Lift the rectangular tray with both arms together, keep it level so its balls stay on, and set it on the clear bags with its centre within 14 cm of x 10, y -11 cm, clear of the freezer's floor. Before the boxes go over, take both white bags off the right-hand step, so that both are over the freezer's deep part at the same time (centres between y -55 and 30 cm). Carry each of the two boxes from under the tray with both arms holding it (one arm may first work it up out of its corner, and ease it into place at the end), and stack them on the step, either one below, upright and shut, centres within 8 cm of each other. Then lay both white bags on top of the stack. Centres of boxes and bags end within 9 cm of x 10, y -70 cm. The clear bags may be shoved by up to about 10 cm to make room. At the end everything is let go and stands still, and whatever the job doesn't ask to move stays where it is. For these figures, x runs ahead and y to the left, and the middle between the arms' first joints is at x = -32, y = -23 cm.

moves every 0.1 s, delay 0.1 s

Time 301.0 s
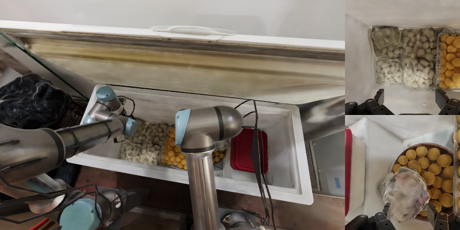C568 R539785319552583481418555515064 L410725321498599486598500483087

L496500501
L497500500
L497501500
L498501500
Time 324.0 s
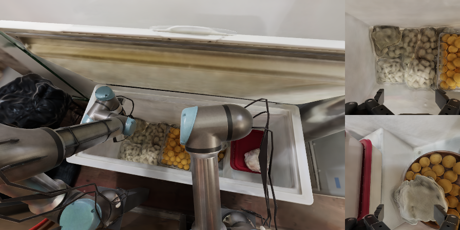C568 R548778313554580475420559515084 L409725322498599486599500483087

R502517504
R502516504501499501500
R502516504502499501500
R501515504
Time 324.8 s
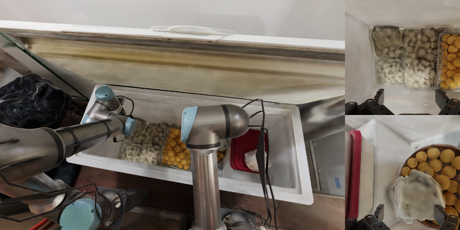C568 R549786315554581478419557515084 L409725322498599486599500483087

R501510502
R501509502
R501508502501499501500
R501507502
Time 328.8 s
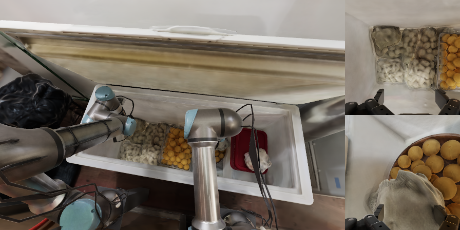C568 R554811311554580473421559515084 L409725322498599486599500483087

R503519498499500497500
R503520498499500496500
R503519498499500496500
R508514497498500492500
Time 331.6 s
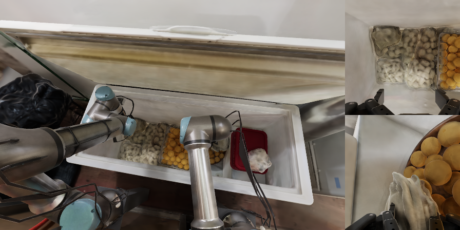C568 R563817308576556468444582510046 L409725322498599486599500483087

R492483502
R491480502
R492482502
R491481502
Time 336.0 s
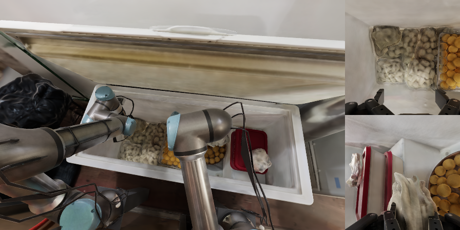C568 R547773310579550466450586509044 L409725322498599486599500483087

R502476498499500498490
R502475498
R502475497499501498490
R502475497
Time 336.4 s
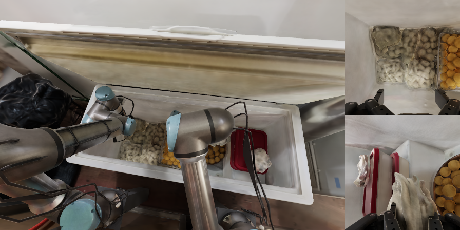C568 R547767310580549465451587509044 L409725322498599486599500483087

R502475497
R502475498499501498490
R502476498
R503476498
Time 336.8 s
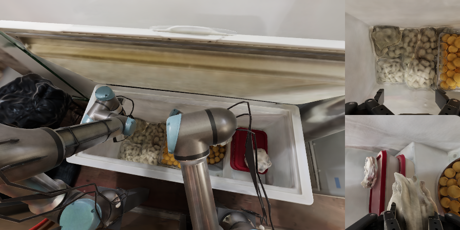C568 R547761309580548464452587509044 L409725322498599486599500483087

R503476497499501498490
R504476497
R505476497
R505476497499501498490
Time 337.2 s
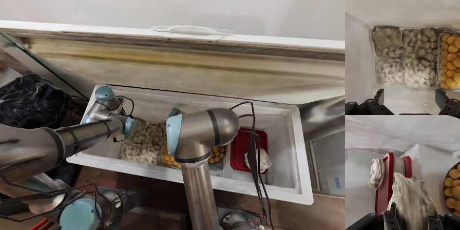C568 R548756309581546464453588508044 L409725322498599486599500483087

R506476497
R506476497499501498490
R506476497
R509479496499501498490
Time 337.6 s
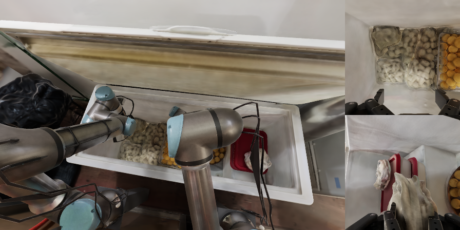C568 R549750308581545463455589508044 L409725322498599486599500483087

R513482496
R517485495
R520486495499501498490
R521487495
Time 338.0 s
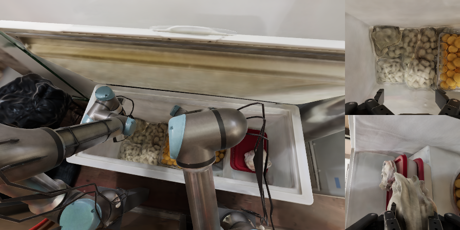C568 R552745307582543462456589508043 L409725322498599486599500483087

R522488495499502498490
R522488495
R520489495
R521492495
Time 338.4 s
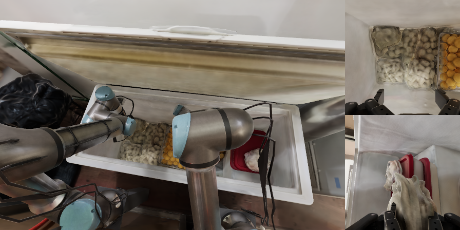C568 R556742306582542461457590508043 L409725322498599486599500483087

R522495495
R523497495499501500490
R524499495
R525500495499502499490
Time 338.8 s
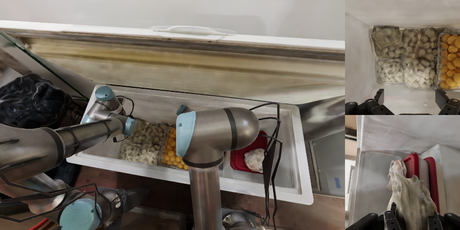C568 R561740305582541460458590508043 L409725322498599486599500483087

R525500495
R525500495
R525501495
R525501495
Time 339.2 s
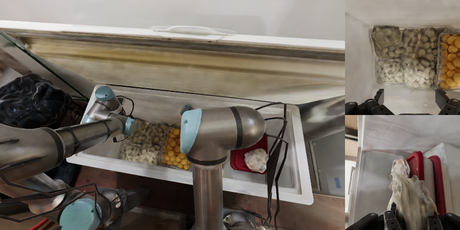C568 R567740304582541459459591507043 L409725322498599486599500483087

R525501495499501500490
R525501495
R525501495499502500490
R526501495
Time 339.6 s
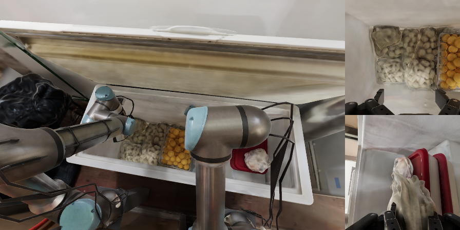C568 R573740303582540458459591507043 L409725322498599486599500483087

R526501495
R526501495
R525500495500501499490
R525500495
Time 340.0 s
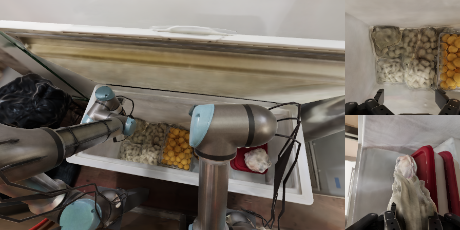C568 R579741302581540457459591507043 L409725322498599486599500483087

R525501495499501499490
R525501495
R525501495499502500490
R525502494
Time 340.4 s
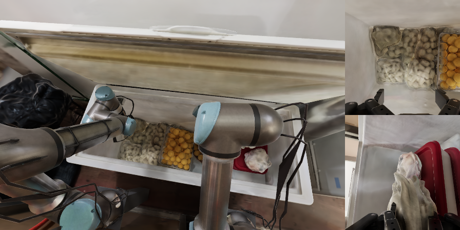C568 R585740301581539457460591508043 L409725322498599486599500483087

R525502494
R525503494
R525503494499501499490
R524506494
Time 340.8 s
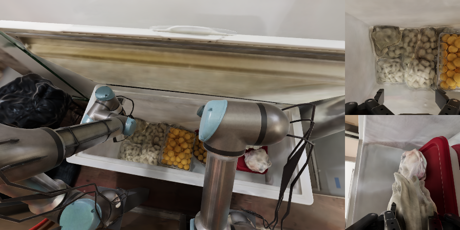C568 R591740300580539456460591508043 L409725322498599486599500483087

R523509494
R522511494
R522513495
R518512495499501500490
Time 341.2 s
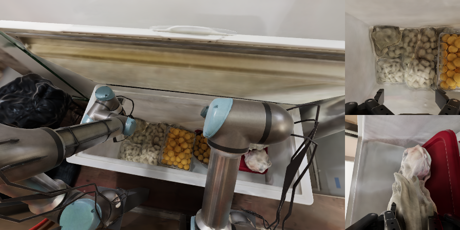C568 R596742299581539455460592508043 L409725322498599486599500483087

R516514496
R514517496
R511516497
R508512498
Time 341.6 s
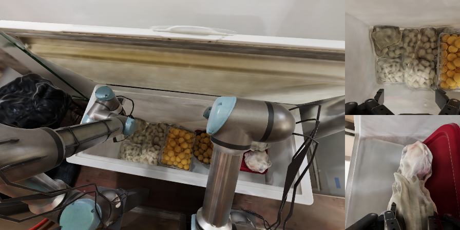C568 R600745298580538454460592507043 L409725322498599486599500483087

R505508498
R503505499500500500520
R502503499500500500519
R501503499500500500520
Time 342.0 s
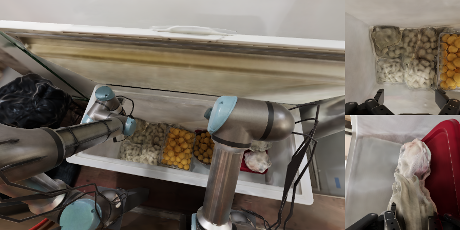C568 R601747298580538454460592507043 L409725322498599486599500483087

R501502499500500500520
R500502499500500500515
hold
hold
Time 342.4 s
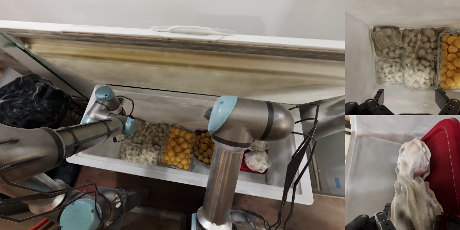C568 R602747298580538455461592507062 L409725322498599486599500483087

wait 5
R496500502
R491500503
R486501506
R482501508
R479502509
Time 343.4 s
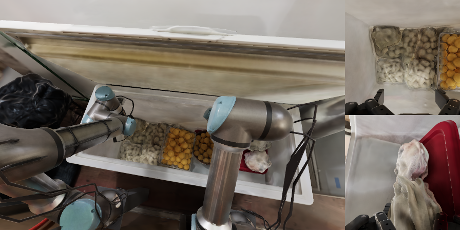C568 R600748298580538454461592507062 L409725322498599486599500483087

R483501508
R482499507501500502500
R482496507501499503500
R481493507502498505500
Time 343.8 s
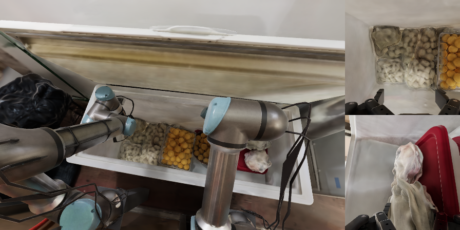C568 R595748300580539454460591507062 L409725322498599486599500483087

R480489508503498506500
R482489507503498506500
R482488507503497506500
R483486507503497507500
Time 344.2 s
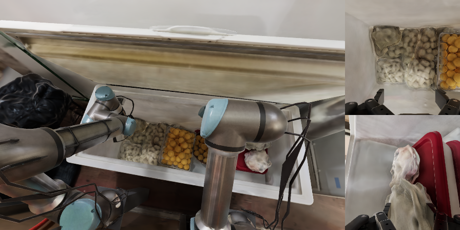C568 R591746301579543456456589508062 L409725322498599486599500483087

R483485506504496508500
R483483506504496509500
R483483506504496509500
R486486505504497507500
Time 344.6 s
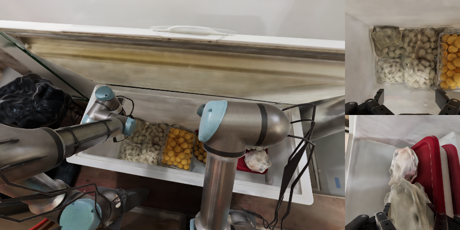C568 R587743303577549460450586509062 L409725322498599486599500483087

R486486505504496507500
R485485505504496507500
R484484506504496508500
R483483506504496509500
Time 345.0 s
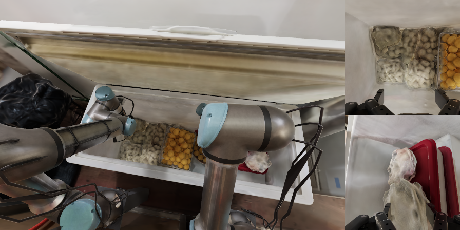C568 R583740303575555463445583510062 L409725322498599486599500483087

R483482506504496509500
R486486505504497507500
R490490504503498505500
R494493503502498503500
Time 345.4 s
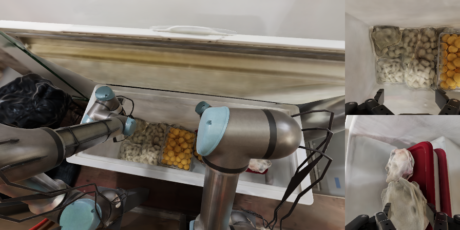C568 R580736305572561467439578511062 L409725322498599486599500483087

R497496502
R498498502
R499498501
hold
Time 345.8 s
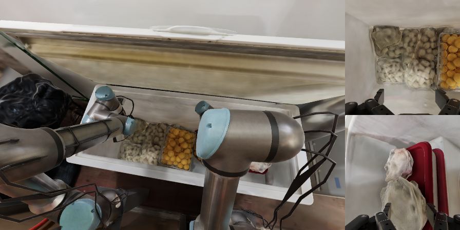C568 R579735305571563469437577511062 L409725322498599486599500483087

hold
hold
hold
hold
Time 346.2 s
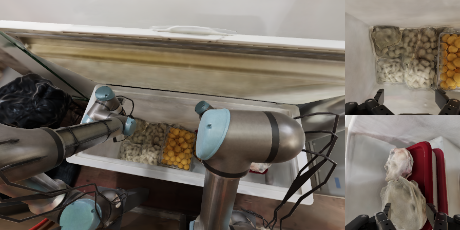C568 R578734305571563469437577511062 L409725322498599486599500483087

hold
hold
hold
hold
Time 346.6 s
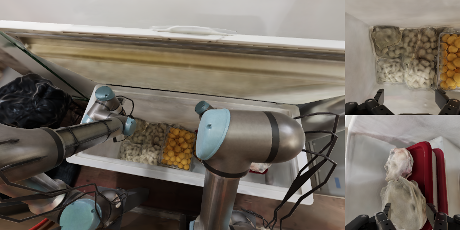C568 R578734305571563469437577511062 L409725322498599486599500483087

hold
hold
hold
hold
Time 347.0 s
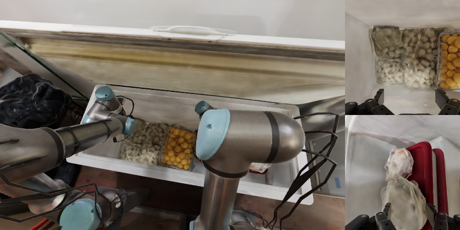C568 R578734305571563469437577511062 L409725322498599486599500483087

hold
hold
hold
hold
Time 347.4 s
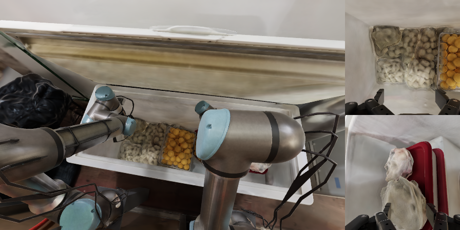C568 R578734305571563469437577511062 L409725322498599486599500483087

done
